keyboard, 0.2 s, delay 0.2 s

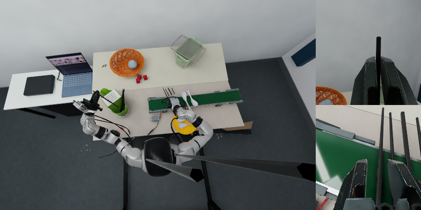R 74 873 303, -36 64 68, 90 4 44, 21. L -324 613 263, 44 -44 79, 79 -23 -57, 5. Camera 987, -1 95 30, 100 1 0

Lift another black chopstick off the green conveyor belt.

R> a2 f1 s1 L> x5
